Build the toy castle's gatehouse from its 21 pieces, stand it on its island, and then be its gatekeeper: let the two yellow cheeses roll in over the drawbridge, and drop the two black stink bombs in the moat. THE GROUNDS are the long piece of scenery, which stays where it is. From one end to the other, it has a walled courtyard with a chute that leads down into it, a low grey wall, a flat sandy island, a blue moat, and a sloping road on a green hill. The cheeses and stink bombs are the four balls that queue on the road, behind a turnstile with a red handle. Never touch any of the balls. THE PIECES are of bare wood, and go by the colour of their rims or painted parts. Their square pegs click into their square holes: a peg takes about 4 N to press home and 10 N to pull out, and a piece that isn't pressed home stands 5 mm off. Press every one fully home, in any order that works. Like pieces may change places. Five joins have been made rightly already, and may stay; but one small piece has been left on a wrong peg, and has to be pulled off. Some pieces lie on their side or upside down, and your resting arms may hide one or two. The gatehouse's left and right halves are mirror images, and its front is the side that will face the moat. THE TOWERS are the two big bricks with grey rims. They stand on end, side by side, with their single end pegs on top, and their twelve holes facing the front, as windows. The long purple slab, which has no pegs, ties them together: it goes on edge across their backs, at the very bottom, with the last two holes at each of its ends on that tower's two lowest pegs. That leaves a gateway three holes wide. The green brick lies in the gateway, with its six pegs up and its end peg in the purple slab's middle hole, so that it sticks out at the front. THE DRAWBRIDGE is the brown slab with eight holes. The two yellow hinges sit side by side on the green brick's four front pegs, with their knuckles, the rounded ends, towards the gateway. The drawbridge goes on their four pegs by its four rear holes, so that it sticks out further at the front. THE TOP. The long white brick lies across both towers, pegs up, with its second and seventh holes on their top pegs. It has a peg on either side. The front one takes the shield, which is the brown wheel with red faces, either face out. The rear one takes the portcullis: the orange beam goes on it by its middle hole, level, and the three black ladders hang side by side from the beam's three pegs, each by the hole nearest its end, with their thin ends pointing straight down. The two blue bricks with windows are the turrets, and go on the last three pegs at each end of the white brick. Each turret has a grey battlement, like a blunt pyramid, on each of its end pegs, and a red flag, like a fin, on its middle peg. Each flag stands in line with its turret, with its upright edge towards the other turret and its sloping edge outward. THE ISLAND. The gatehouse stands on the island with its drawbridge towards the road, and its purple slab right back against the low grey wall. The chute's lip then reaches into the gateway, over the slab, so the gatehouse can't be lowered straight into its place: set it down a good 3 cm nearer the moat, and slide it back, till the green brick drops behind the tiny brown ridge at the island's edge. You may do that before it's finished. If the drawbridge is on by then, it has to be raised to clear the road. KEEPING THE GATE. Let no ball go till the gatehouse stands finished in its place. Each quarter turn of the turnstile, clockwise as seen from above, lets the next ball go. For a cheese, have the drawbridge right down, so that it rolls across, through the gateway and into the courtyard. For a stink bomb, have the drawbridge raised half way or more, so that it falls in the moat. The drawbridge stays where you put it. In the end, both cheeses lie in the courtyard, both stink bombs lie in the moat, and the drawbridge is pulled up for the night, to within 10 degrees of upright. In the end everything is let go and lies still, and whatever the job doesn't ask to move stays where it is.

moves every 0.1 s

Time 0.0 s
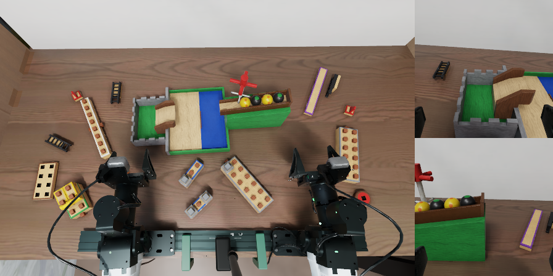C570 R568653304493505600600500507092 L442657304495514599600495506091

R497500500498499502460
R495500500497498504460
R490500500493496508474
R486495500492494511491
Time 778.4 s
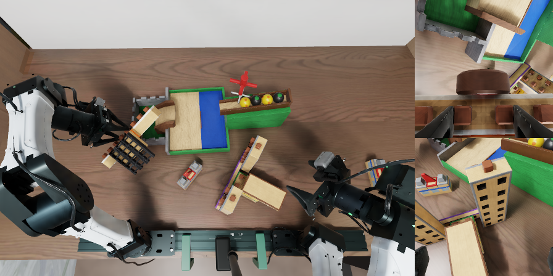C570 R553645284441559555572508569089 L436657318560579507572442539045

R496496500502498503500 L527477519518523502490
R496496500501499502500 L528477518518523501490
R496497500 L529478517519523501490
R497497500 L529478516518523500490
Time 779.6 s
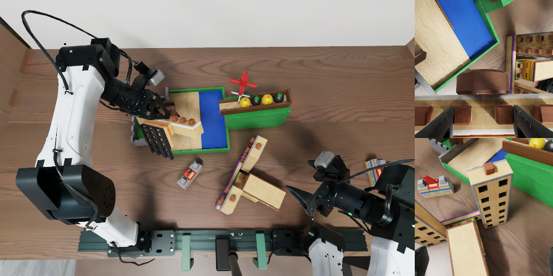C570 R553645284440558555571508570089 L468644326558582498573447457045

R498498500 L536477502517524496490
R499498500 L537477500517524496490
R499498500 L537477499517524495490
R499498500 L537478497517524495490
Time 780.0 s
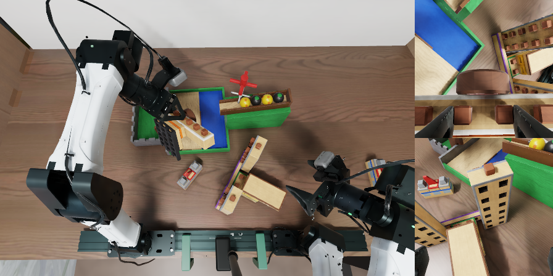C570 R553645284440558555571508570089 L479640324558582495560454434045

R499498500 L537477496517524495490
R499498500 L537477494517524494490
R499498500 L537477492517525494490
L536477490517525493490
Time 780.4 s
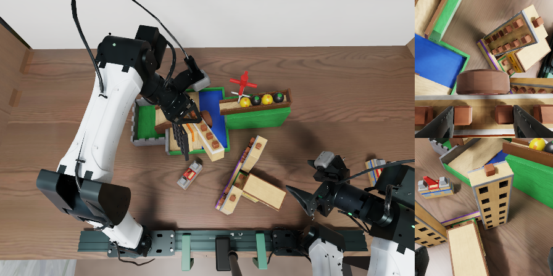C570 R553644284440558555571508570089 L491636321558581492540463416045

L536476488517525493490
L536477486516525493490
L536476484516525492490
L535477482516525492490
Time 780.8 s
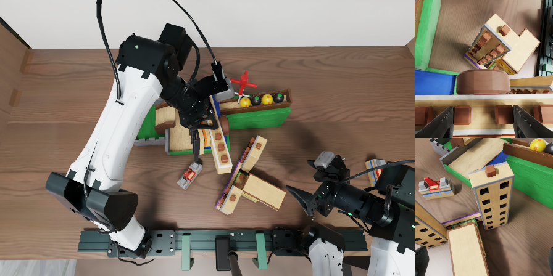C570 R552644284439557555571509570089 L503632315558581488516474405045

L534477481515525491490
L533477478515525491490
L532477476515525490490
L531478473515525490490
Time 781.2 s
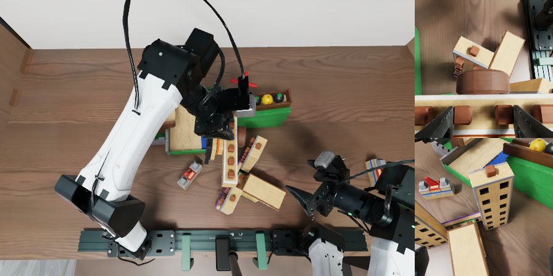C570 R552644284439557555571509570089 L513629307557580481491483402045

L529476471515526490490
L527475467515526489490
L525475464514526489490
L517488464510523491490
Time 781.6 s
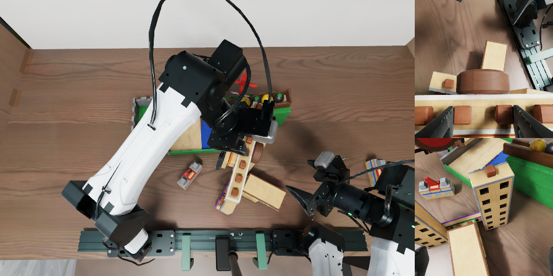C570 R552644284439557555571509570089 L521627296555580475466494406045

L509499467506519493490
L503504476503513495490
L502509488502508495490
L503510496503505494490
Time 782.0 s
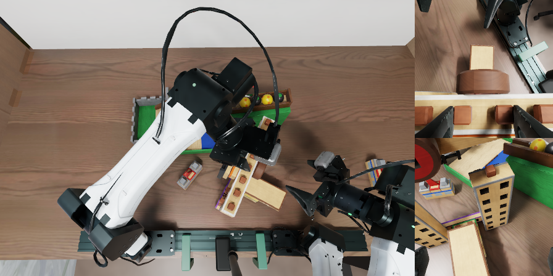C570 R552644284439557555571509570089 L522631289553580471455497411045

L502509497502504495490
L502506496501504495490
L502502497502503495490
L502500497502503495490
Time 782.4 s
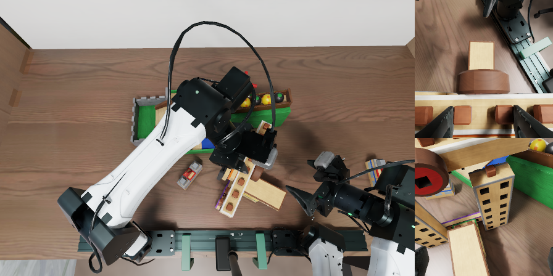C570 R552644284439557555571509570089 L522636289553580470455497411045

L502498498502503495490
L503499498502503495490
L503500498502503495490
L502500498501503495490
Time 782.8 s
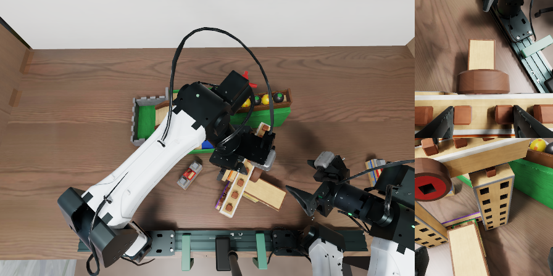C570 R552644284439557555571509570089 L522639289553580470455497411045

L502496498501503495490
L503493498502503495490
L504491499502502494490
L503491499502502494490
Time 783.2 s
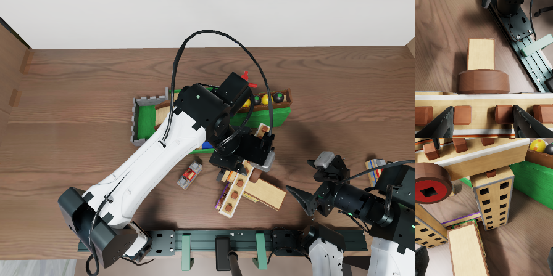C570 R552644284439557555571508570089 L522640289553580470454497411045

L503491498502502495490
L503491498501502495490
L503491499501502495490
L503491499501502495490
L503491499501502495490
L503491499501502495490
L503491499501502495490
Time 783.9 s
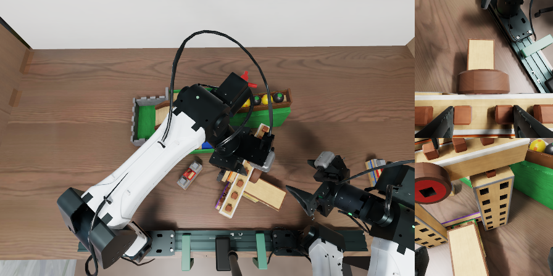C570 R552644284439557555571508570089 L522640288553579470454497411045

L503492499501502495490
L502493500502502496490
L502495501501501498490
L501497501
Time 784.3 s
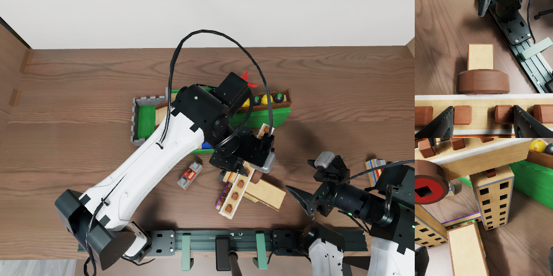C570 R552644284439557555571508570089 L523638288555578469452499412045

L501497502
L501497502
L501497502
L501497502
L501497502
L501497502
L501497502
L501498502
L501499501
hold
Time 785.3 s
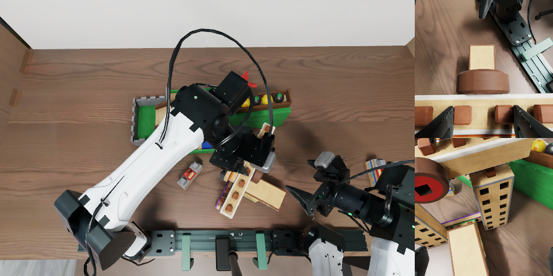C570 R552644284439557555571508570089 L523638288555578470452500412045

hold
L500503500500500499490
L500505500
L499508500500500498490
L497511498
L496511496
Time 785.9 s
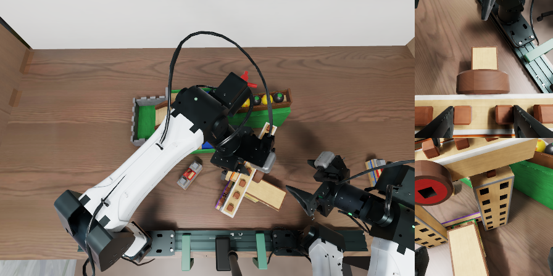C570 R552644284439557555571508570089 L524639288557577470452502413045

L496508497
L496506498
L496505498
L496505498
L496505499
L496506499
L497505499
L497506499
L496506499
L496506499
L496506499
L496506499
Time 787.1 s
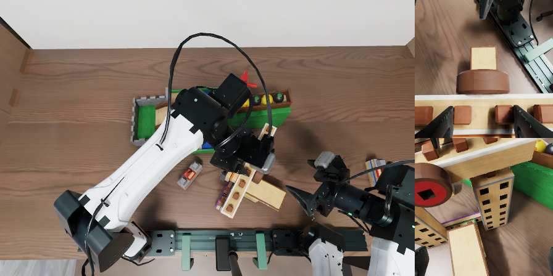C570 R552644284439557555571508570089 L523639288557576470451502413045

L497506499
L497504499
L498502500
L498501500
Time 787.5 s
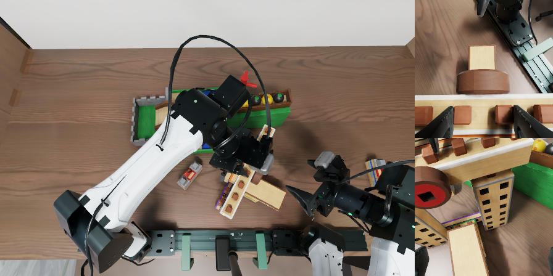C570 R552644284439557555571508570089 L523640288557577470451501413045

L498501500
L498502500
L499502500
L499502500
L499501500
L498502500
L499502500
L499502500
L498502500
L498502500
L499502500
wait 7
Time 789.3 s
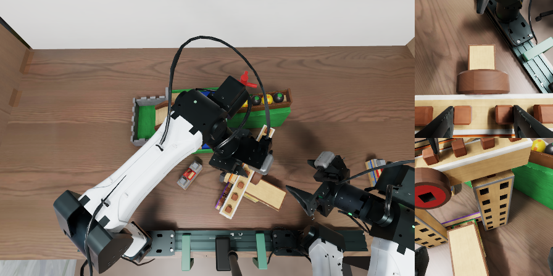C570 R552644284439557555571508570089 L523641288557577470452501413045

hold
L499501501500500499490
L498502502
L498502501
hold
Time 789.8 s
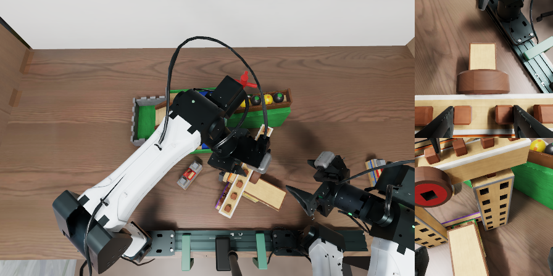C570 R552644284439557555571508570089 L522641288557576470452501412045

hold
hold
hold
L502500499
L503501499
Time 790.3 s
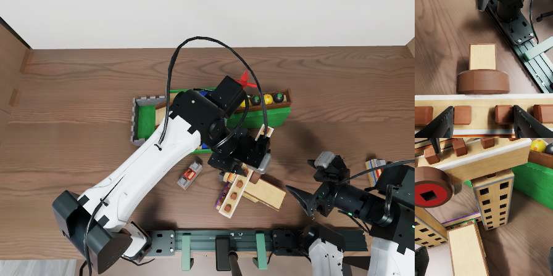C570 R552644284439557555571508570089 L522641288558576470452502412045

L502501499
L501501498
L501501498
L501501498
L501500498
L501500498
L501500498
L501500498
L501500498
L501500498
hold
L501501499
L500501499500499502490
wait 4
L501502499
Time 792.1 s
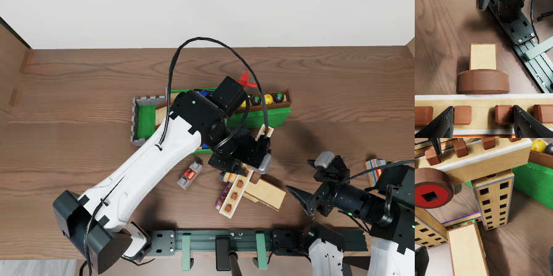C570 R552644284439557555571508570089 L523641288557576470452501412045

L501503500499500501490
L500504501
L501504502
L501505501
L500504501
L500506502
L501508502
L501511502498500502490
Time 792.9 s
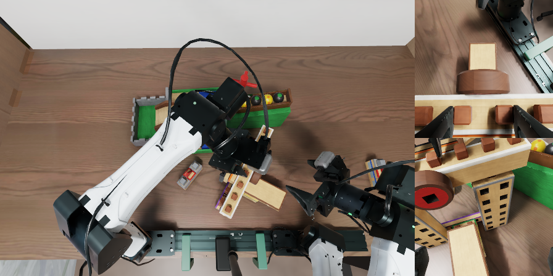C570 R552644284439557555571508570089 L523642288557577470452501412045

L501512502
L501514502497500502490
L501515502497500502490
L501514502497500502490
